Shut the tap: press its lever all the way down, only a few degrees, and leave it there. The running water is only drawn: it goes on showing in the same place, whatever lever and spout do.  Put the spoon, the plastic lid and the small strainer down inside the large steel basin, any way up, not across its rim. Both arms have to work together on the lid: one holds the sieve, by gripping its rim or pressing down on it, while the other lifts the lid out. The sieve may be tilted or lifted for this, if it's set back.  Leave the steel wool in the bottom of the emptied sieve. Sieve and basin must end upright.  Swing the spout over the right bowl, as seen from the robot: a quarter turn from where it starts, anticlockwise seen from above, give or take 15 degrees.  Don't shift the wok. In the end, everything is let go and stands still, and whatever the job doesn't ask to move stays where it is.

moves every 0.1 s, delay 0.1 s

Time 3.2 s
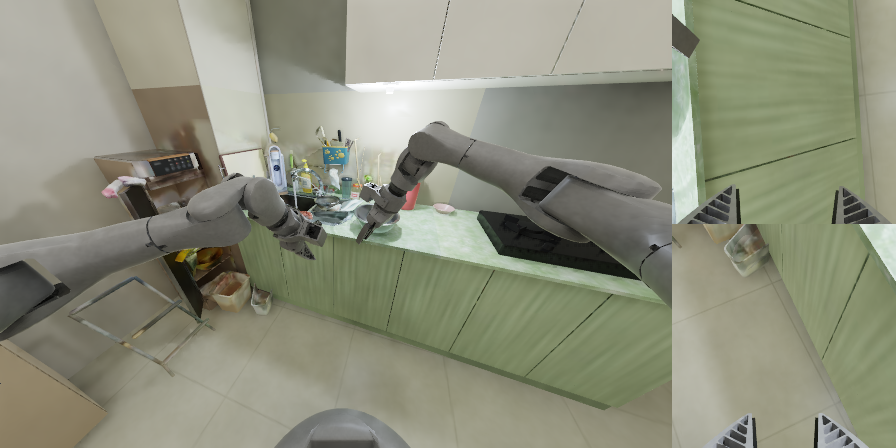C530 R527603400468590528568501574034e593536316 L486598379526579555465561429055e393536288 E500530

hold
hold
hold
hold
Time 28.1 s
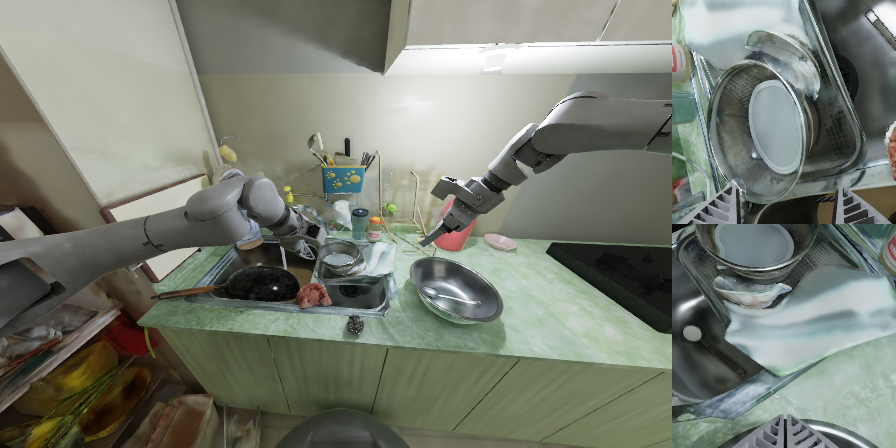C530 R567592381466589530564499577000e626517284 L482602385526579556465561429055e388539295 E500530

R462474518501509503500
R462474518502509503500
R461473518502509504500e482476517
R478486510501505502500e488482509
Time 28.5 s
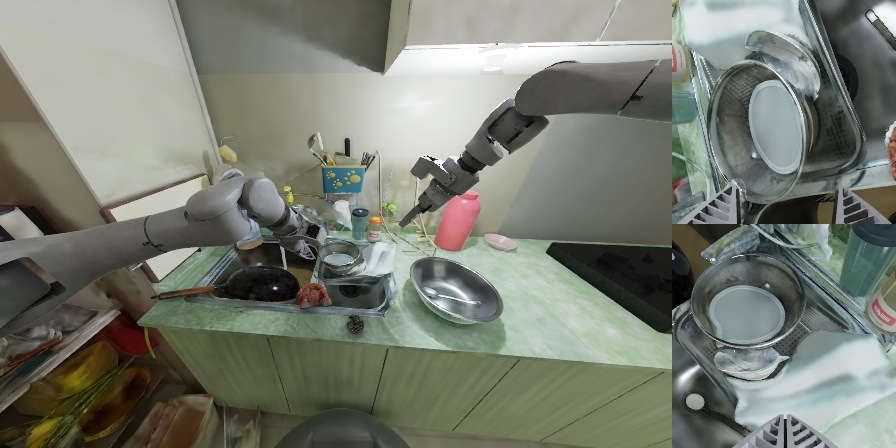C530 R551580388465586537574501567000e620511292 L482602385526579556465561429055e388539295 E500530

R493490507
R498498501
R498500499
R498500499
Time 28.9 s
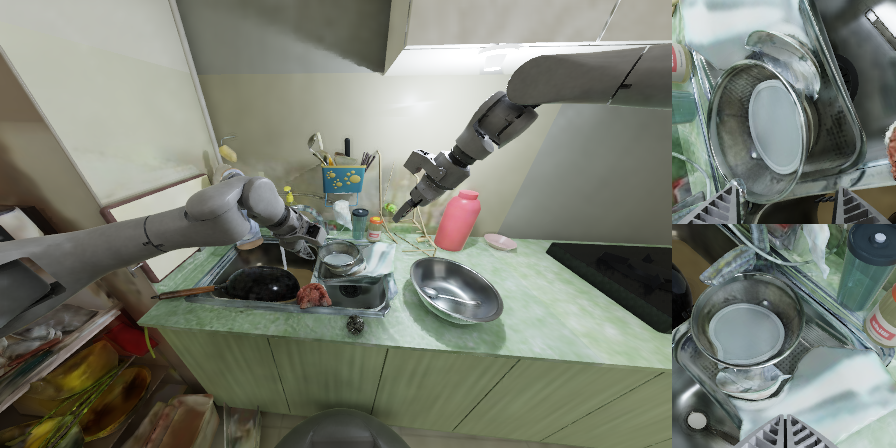C530 R548577391466585540576500565000e618507294 L482602385526579556465561429055e388539295 E500530

hold
hold
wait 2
L504505504e504500505
L513518515499500499500e510502514
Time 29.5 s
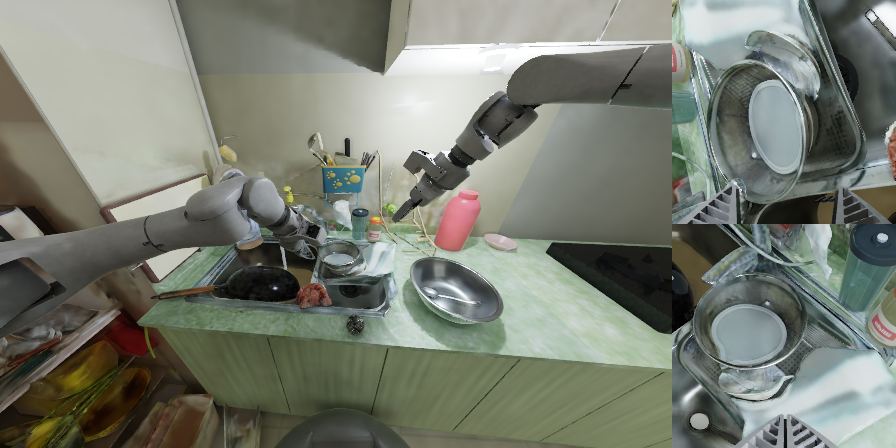C530 R547577390465585539576501565000e618507294 L482602385526579555465561429055e389539296 E500530

L521533529499501498500e518503524
L525544535e524503528
L523545535e527501529
L517538529501502501500e525499524
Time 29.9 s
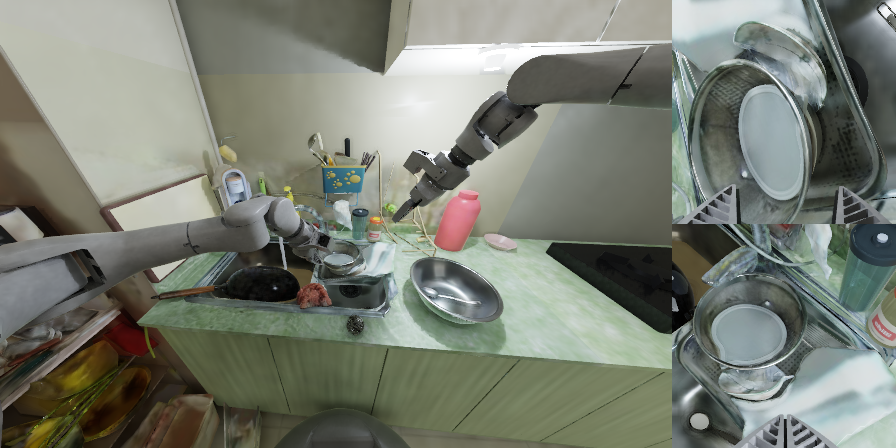C530 R547577391465585539576501565000e618507294 L489619396527580554465561428055e396540304 E500530

L510522520e517498516
L506507509e508499507
L503501503
L502501500
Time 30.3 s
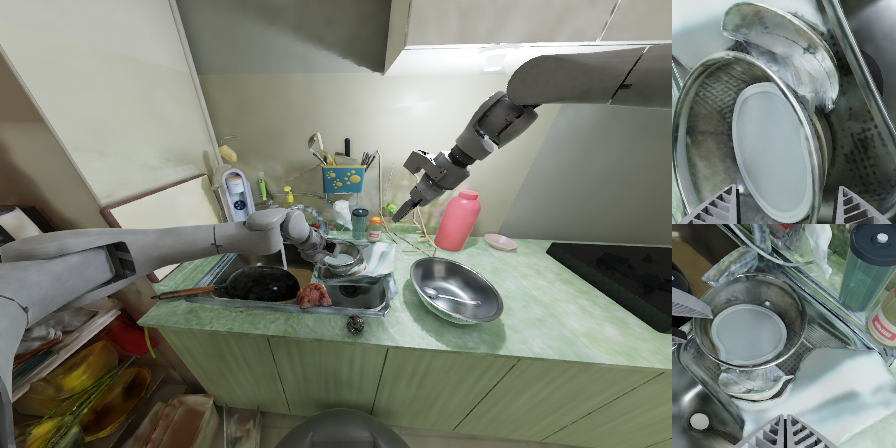C530 R547577391465585539576501565000e618507294 L492627403527579555464561430055e401540309 E500530

L502501499
L502501499
L502501499
L502501499
hold
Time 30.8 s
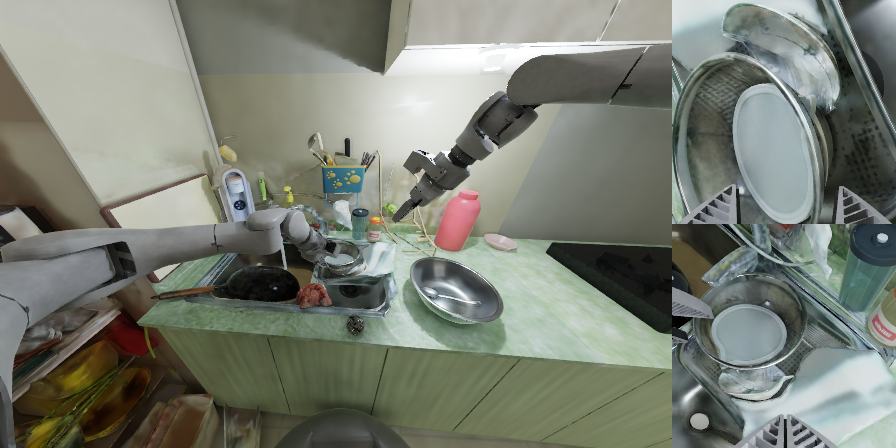C530 R547577391465585539576501565000e618507294 L493627403528579555464561430055e401540309 E500530

hold
R497505507e496500506
R490520526500501500500e487504519
R480544548500503501500e475513535
